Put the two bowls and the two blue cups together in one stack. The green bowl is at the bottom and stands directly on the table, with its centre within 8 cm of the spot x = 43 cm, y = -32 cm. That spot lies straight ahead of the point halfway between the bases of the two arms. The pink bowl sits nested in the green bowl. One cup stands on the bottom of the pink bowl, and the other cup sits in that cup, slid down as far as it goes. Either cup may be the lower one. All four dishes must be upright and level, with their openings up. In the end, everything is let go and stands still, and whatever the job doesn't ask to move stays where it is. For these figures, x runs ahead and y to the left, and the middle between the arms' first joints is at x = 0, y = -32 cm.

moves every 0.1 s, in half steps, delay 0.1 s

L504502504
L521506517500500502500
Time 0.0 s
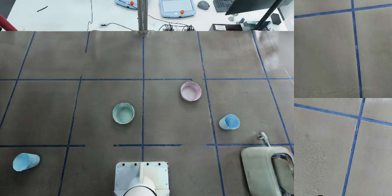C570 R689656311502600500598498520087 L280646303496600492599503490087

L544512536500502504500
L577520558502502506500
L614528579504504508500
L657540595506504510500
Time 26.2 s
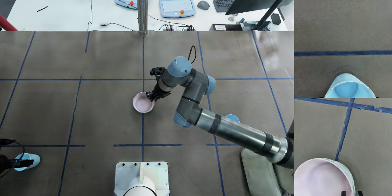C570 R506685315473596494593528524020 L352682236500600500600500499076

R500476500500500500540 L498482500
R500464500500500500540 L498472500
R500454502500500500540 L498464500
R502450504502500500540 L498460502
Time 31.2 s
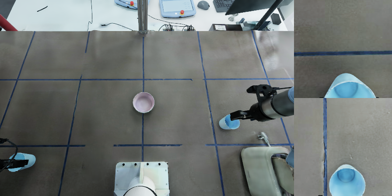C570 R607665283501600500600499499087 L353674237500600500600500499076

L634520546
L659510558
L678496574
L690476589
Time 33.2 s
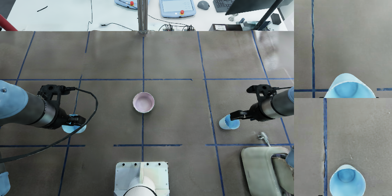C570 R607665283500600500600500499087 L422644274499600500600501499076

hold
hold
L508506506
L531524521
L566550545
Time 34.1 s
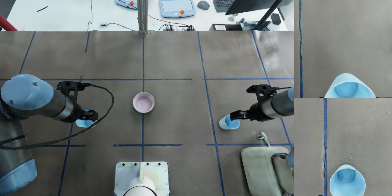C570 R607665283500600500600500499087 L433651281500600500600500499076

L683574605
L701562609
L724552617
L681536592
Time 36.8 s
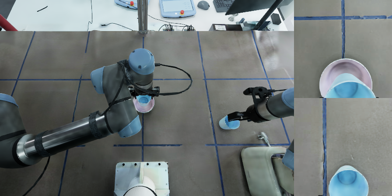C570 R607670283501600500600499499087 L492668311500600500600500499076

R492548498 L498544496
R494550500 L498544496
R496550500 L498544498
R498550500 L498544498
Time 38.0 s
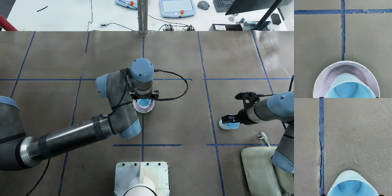C570 R606682283500600500600500499078 L492678311500600500600500499082

R498502500500500500460 L498504498
R498502500500500500460
R498502500500500500460
hold
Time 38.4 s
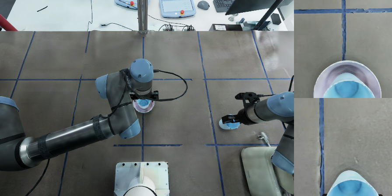C570 R606682283500600501600500499076 L492679311500600500600500499088

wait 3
R500490500 L500486500
R500480500 L500474500
R500470500 L500462500
R500462500 L500454502
R500458500 L500450502
R500456500 L502446502
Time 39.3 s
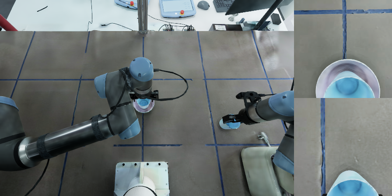C570 R605680283500600500600500499076 L492676310499600500600501499088

R500454500 L502446502
R502462500 L502456502
R502472500 L502466502
R502482500 L502478502
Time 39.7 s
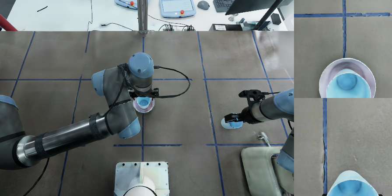C570 R605675283500600500600500499076 L492670310499600500600501499088

R502490500 L502486502
R500494500 L502490502
L502494502
L502494502
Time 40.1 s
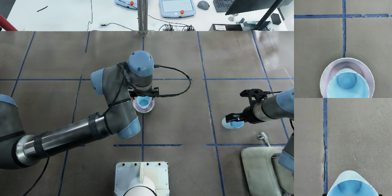C570 R605673283500600500600500499076 L492669311499600500600501499088

L502496502
hold
hold
hold
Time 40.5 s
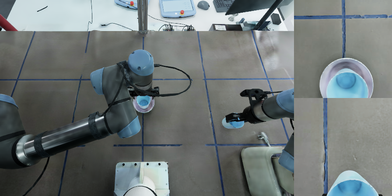C570 R605673283500600501600500499076 L492668311500600500600500499088

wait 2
L482504503
L433506513
L363506525
L283502532
L219490529
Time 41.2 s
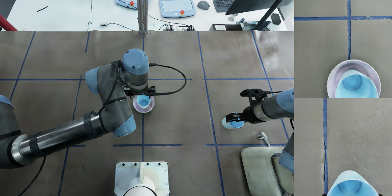C570 R605673283500600501600500499076 L485668312500600500600500499088

L265488521
L238472508
L231456495
L285462490
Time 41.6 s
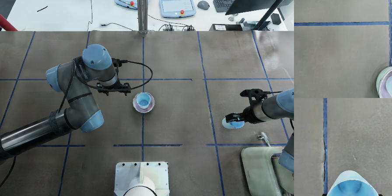C570 R605673283500600501600500499076 L455667315500600500600500499088

L285452480
L309448473
L343454473
L387464477
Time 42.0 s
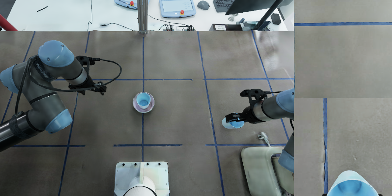C570 R605673283500600501600500499076 L428662314500600500600500499088

L431478485
L464488492
L482494495
L492498496
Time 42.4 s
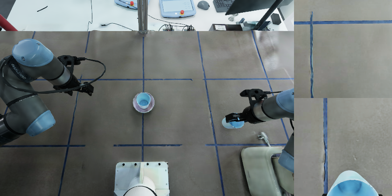C570 R605673283500600501600500499076 L418658312500600500600500499088

L496498498
hold
hold
hold
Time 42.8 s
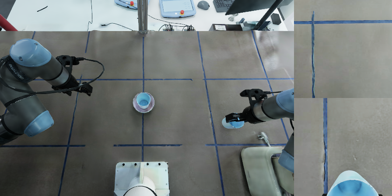C570 R605673283500600500600500499076 L417658311500600500600500499088

hold
R494502504
R477506513
R449514528
R414522546
R375526564
R336524580
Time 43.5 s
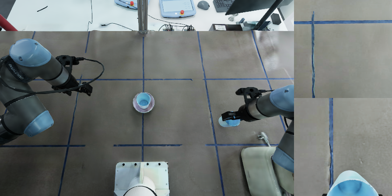C570 R600674286500600501600500499076 L417658311500600500600500499088

R298516590
R264502595
R311496573
R291480572
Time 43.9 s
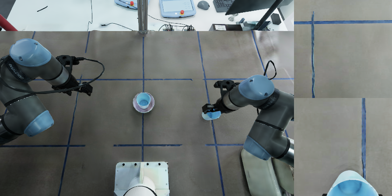C570 R578677296500600501600500499076 L417658312500600500600500499088

R271462569
R239438571
R288444554
R278424549
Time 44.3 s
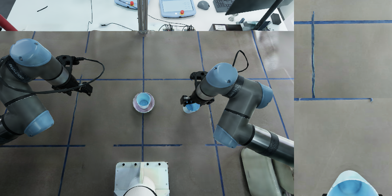C570 R551673305500600501600500499076 L417658312500600500600500499088

R274406539
R261384533
R311404523
R316392515
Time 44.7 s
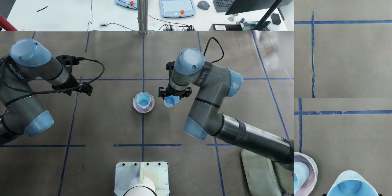C570 R524663310500600501600500499076 L417658312500600500600500499088

R332390508
R342386502
R362394499
R394416497
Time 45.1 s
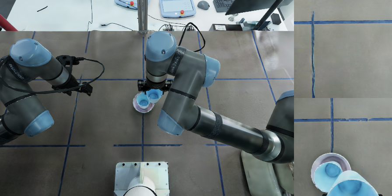C570 R503650312500600501600500499076 L417658312500600500600500499088

R432444497
R460468498
R480484497
R490494498
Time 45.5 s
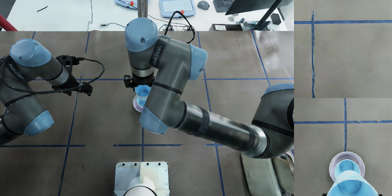C570 R493641311500600500600500499076 L417658311500600500600500499088

R494498498
hold
hold
hold
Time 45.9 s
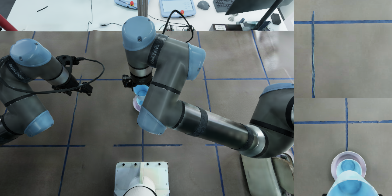C570 R492641311500600500600500499076 L417658311500600500600500499088

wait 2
R502512502
R502524502
R502536504
R504544504
R502548504
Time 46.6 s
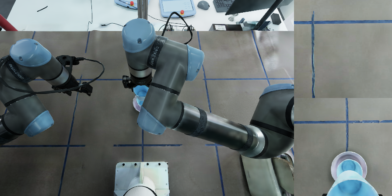C570 R492643311500600500600500499076 L417658311500600500600500499088

R502550504
R502550504
R502552504
R502552504
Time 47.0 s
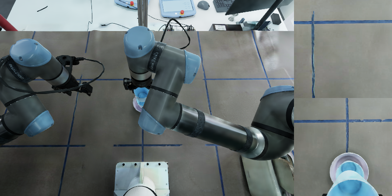C570 R492649312500600500600500499076 L417658311500600500600500499088

R502550504
R502550502
R502550502
R502552502
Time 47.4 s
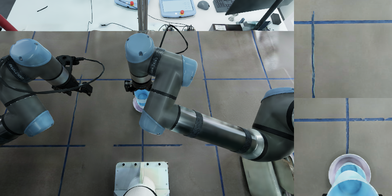C570 R492654312500600500600500499076 L417658312500600500600500499088

R504552500
R504552500
R504552500
R502552500
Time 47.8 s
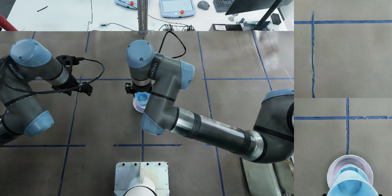C570 R492660312500600500600500499076 L417658312500600500600500499088

R502552500
R502552500
R502552500
R502552500
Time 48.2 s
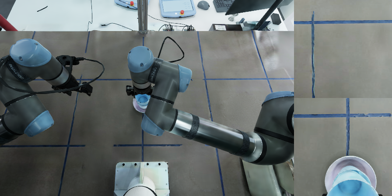C570 R492666312500600500600500499076 L417658312500600500600500499088

R502550500
R502540500
R502530500
R502522500
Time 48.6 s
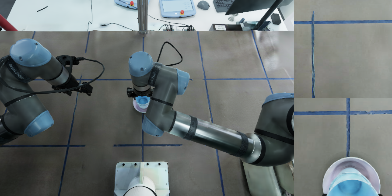C570 R492672312500600500600500499076 L417658312500600500600500499088

R504516500498500500514
R504510500498500500512
R504506500500500500512
R502504500500500500512
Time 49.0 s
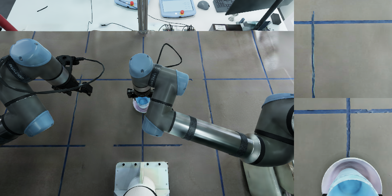C570 R492674312500600500600500499076 L417658312500600500600500499088

R502502502500500500512
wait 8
R500488500
R500476500
R500464500
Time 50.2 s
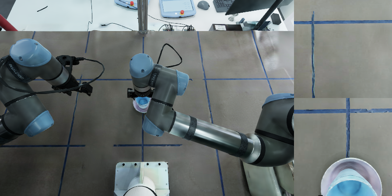C570 R492674312500600500600500499087 L417658312500600500600500499088

R498454500
R498450500
R496446500
R496446498
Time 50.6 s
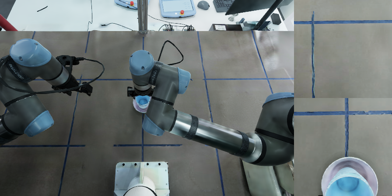C570 R493670312500600500600500499087 L417658312500600500600500499088

R496456498
R496468498
R496478498
R496486500
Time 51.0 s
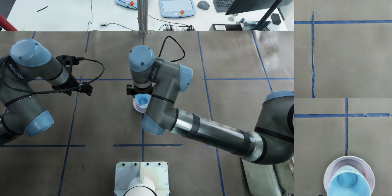C570 R493665312500600500600500499087 L417658312500600500600500499088

R496492500
R496494500
R498496500
hold
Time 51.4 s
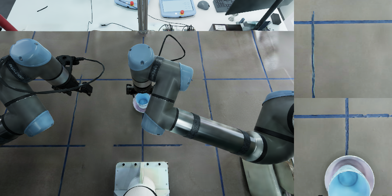C570 R492664312500600500600500499087 L417658312500600500600500499088

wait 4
R522504503
R580502508
R659498512
R733488509
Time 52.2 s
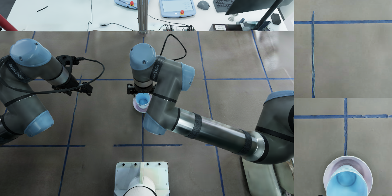C570 R495663313500600500600500499087 L417658312500600500600500499088

R703488506
R728476497
R722466485
R693466483
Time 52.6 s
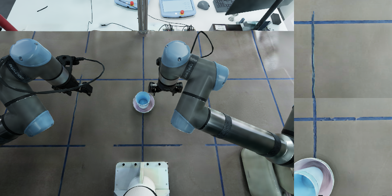C570 R521662314500600500600500499087 L417658312500600500600500499088

R641472485
R588482488
R548490492
R524496495
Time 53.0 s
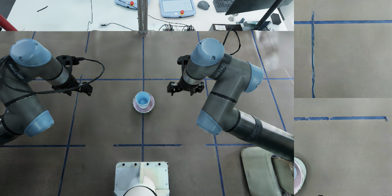C570 R539658312500600500600500499087 L417658312500600500600500499088

R512498497
R506500500
hold
hold
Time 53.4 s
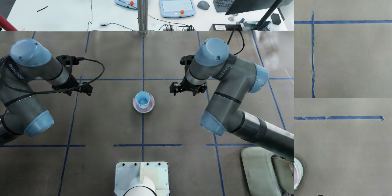C570 R541658312500600500600500499087 L417658312500600500600500499088

hold
hold
hold
hold
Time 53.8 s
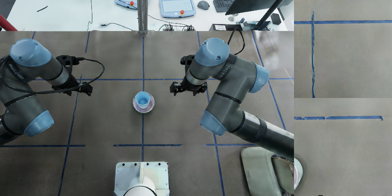C570 R542658312500600500600500499087 L417658312500600500600500499088

hold
hold
hold
hold
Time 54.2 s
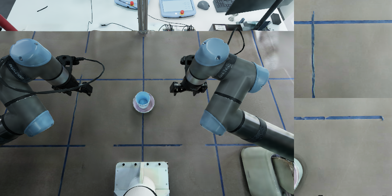C570 R541658312500600500600500499087 L417658312500600500600500499088

hold
hold
hold
hold
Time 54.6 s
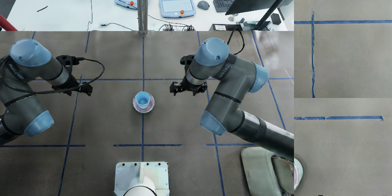C570 R541658312500600500600500499087 L417658312500600500600500499088

done
